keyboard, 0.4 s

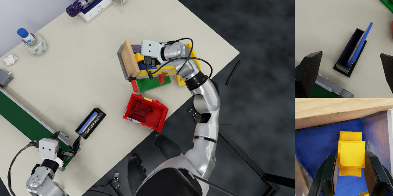R -23 619 326, -79 59 18, 5 -22 97, 29. L -281 657 39, 18 53 83, 98 -2 -19, 75. Camera 823, 0 96 26, 100 0 0

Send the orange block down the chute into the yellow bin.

R> z11
